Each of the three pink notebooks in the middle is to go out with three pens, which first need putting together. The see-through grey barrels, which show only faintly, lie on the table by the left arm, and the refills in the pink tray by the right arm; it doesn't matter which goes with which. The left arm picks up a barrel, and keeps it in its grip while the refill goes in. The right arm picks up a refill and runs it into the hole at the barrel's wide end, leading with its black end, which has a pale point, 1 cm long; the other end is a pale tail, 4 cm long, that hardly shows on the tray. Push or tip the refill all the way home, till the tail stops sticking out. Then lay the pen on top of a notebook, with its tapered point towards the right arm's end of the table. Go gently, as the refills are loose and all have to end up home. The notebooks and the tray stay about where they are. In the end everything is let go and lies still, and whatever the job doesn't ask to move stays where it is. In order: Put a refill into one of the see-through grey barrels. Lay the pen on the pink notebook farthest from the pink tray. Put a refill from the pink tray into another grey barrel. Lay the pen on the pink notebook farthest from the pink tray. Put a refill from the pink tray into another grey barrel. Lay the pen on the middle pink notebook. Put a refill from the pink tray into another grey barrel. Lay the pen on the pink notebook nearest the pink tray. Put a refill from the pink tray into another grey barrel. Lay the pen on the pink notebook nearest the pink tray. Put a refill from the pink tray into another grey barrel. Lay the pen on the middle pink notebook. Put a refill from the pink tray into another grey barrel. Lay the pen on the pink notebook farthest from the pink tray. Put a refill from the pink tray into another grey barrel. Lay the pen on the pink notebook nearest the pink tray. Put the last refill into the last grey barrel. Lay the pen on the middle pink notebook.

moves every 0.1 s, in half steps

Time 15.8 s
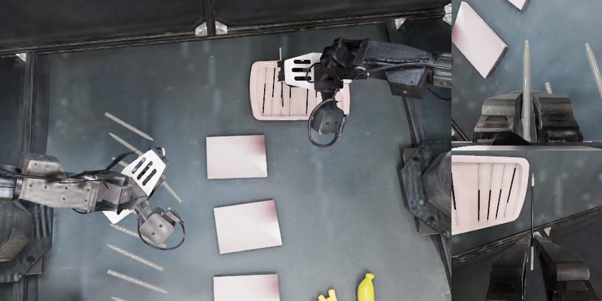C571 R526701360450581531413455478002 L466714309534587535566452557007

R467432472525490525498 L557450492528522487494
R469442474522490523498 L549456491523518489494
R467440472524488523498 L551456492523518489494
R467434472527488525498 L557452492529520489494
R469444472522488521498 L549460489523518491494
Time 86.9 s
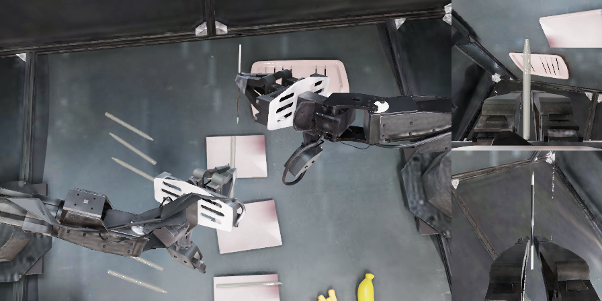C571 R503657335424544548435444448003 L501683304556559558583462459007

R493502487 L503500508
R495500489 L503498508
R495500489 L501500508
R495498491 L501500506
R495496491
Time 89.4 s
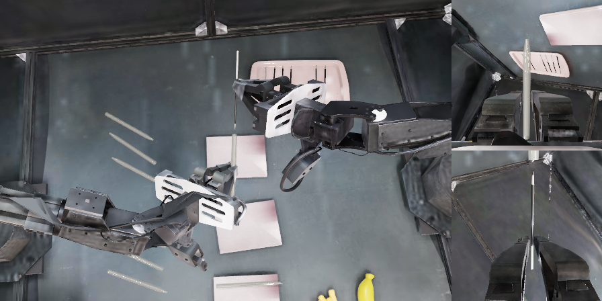C571 R502657333423543547436443447003 L502683305556559558583462458007

R501516488
R501516490
R503518494
R504516496
R504514498
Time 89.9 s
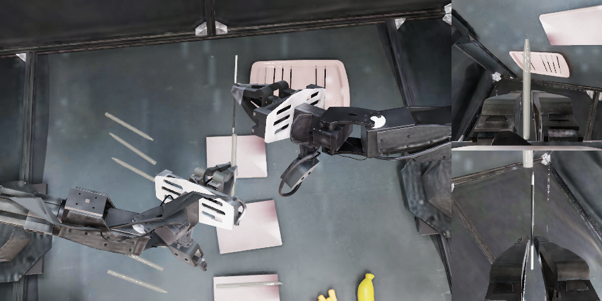C571 R502657331422542547437443447003 L502683305556559558583462458007

R504516498
R504516498
R504514498
R504510500
R502506500
hold
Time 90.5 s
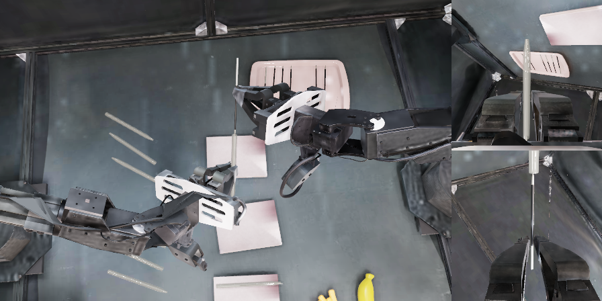C571 R502659331423543547436444448003 L502683305556559558583462458007

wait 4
R500502498
hold
R498504496
R498506496
R499508494
R501506494
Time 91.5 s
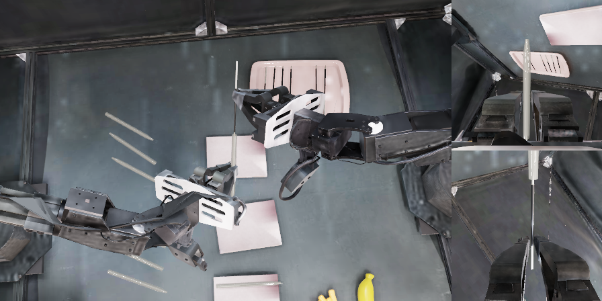C571 R502660330423543547436444448003 L502683305556559558583462458007

R501506494
R501504494
R500504496
R500504498
hold
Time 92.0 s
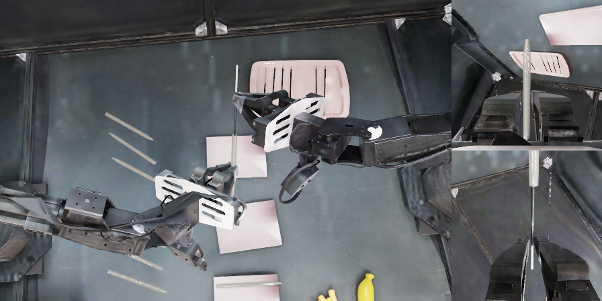C571 R502661329423543547436444448003 L502683305556559558583462458007

hold
hold
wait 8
R498502496
R501504494
R500512486
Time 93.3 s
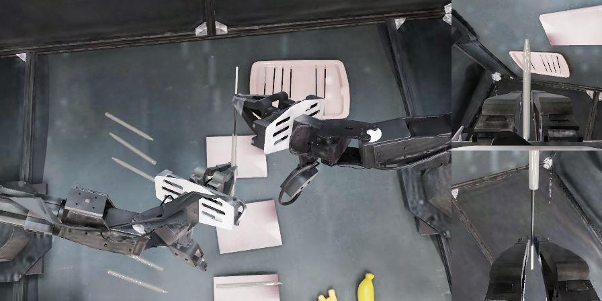C571 R502662328423543547436444448003 L502683305556559558583462458007

R498520480
R499522476
R499524474
R499524474
R499524476
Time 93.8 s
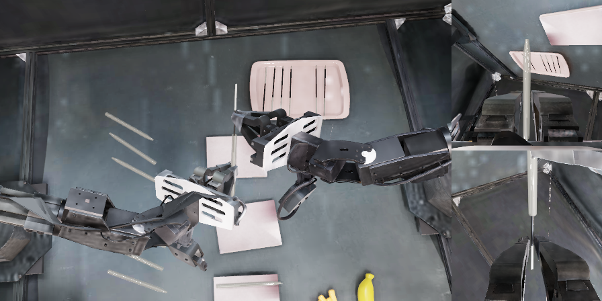C571 R502667323423543547436443448003 L502683305556559558583462458007

R500518482
R501512488
R501506494500498500514
R500502498500500500508
hold
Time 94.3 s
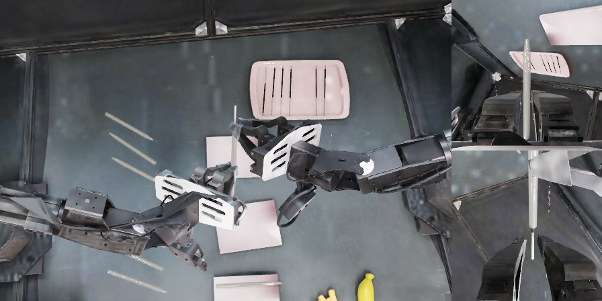C571 R502669321423543547436444447011 L502683305556559558583462458007

hold
hold
hold
hold
R504496496
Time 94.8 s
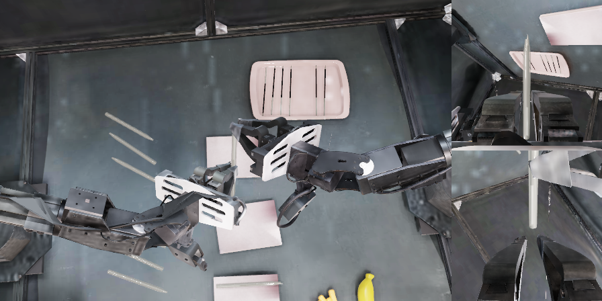C571 R502669321423543547436444447010 L502683305556559558583462458007

R511492493
R519488490
R523486489
R521486490
R519488492
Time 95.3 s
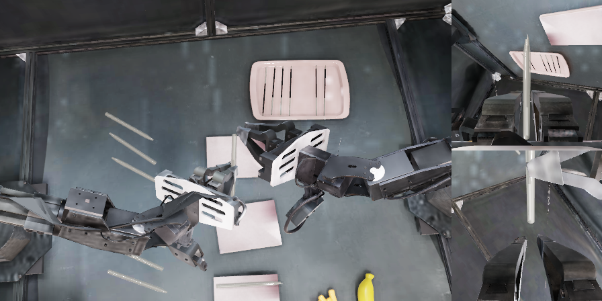C571 R505667319423543547436443448010 L502683305556559558583462458007

R519490494
R517490494
R517490494
R517490496
R510494497
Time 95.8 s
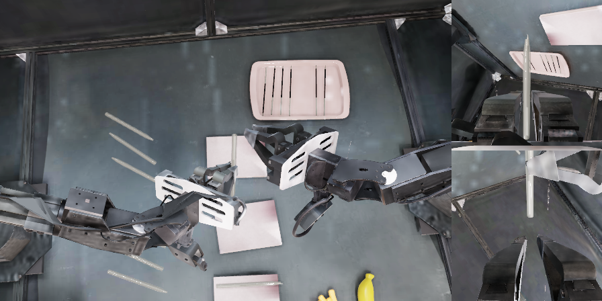C571 R507665317423543547436443448010 L502683305556559558583462458007

R506496501
R504498502
R504498502
R504498502
R504500502
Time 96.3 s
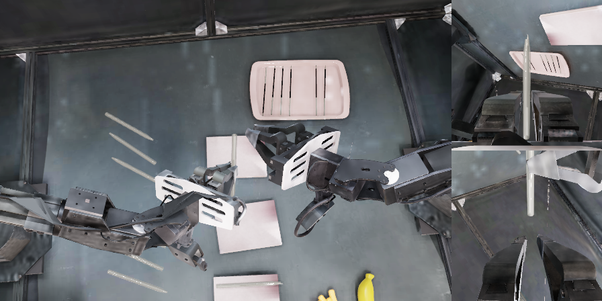C571 R508665317423543547436443448010 L502683305556559558583462458007

hold
hold
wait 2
R501500508496500496500 L500500500494496499494
R502500514491502493500 L500500500488494501494
R506500535479506486500 L502500498476486499494
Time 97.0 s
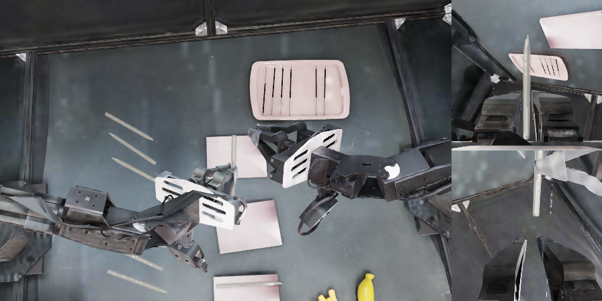C571 R509667318425549545433446449010 L502684305555562557584460462007

R507492549470510481500 L502500502468480498494
R509492565466512478500 L502504498464476500494
R510494574464514478500 L502508496464476500494
R508494555471510487500 L502508496474482501494
R506508555473510487500 L504510496478482502494
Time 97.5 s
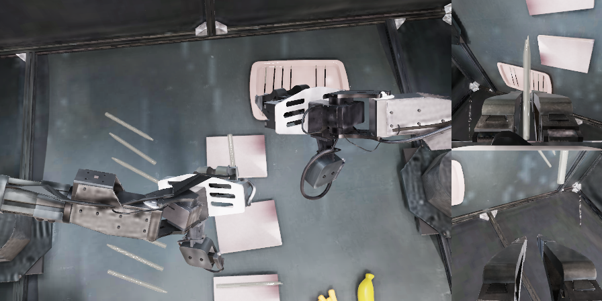C571 R512667332438569538421450464010 L502685304546574549588455485007

R506520555474510483500 L505514494476480501494
R506524559476512483500 L505512494476482499494
R506534559477512485500 L503514494476480499494
R504546555478510483500 L505516494476480499494
R506552559478510483500 L505520494476478501494
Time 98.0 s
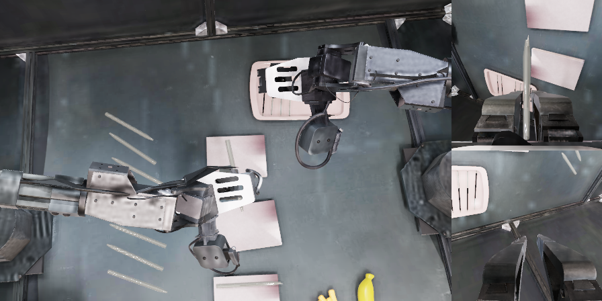C571 R515676344452582530413457477010 L502689303539582542589456504007

R501534542485508490500 L504512496482484500494
R502536538487508491500 L504512496484484500494
R500546538485508488500 L505514494482482502494
R504558551483510486500 L505518494478478502494
R502542540487508491500 L502512496484484500494
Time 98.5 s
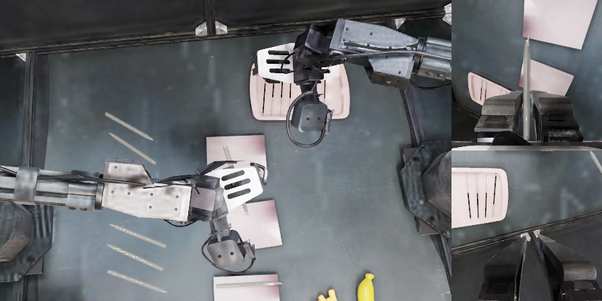C571 R518687354463590523407465486010 L503693302532588535589459521007

R502542540487508491500 L504512496484484502494
R500550540485508486500 L505514494482480502494
R504560551484512484500 L505518492479478504494
R504542539489510491500 L504512496484482502494
R502544534489510489500 L505512494484482502494
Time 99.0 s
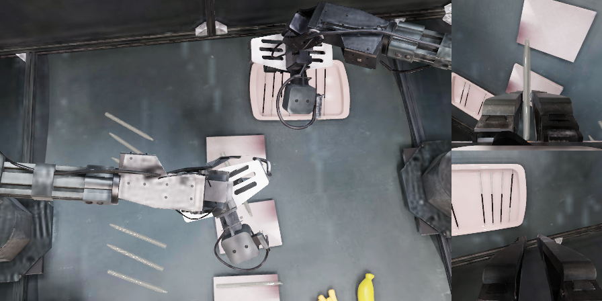C571 R520698362474595517403474494010 L503697301525593528587466536007

R499556530485508486500 L505514494484480502494
R502566536484510482500 L505516492481478504494
R503546530487510489500 L505510494486482502494
R500548520487510487500 L505512494486480502494
R498562516486510482500 L505516492481478504494
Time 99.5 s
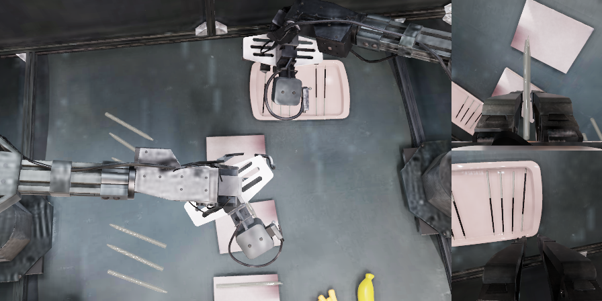C571 R521711367487599508401487501010 L503702300518596521582474551007

R498568514484512480500 L505518492481476506494
R499566512486512482500 L505522494479472510494
R499566508487512487500 L507524491477466511494
R498552504493508493500 L507528489474464513494
R496536504496506498500 L507528489476462513494
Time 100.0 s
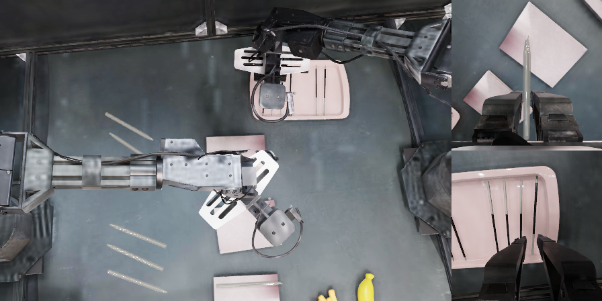C571 R522726368500600500400500507010 L504709298505600508569491572007

R494516503 L507528489481460510494
R496504504 L507526489487458507494
R496496504 L509524489492458501494
R496494504 L509526489496456498494
R496494504 L509526489496456496494
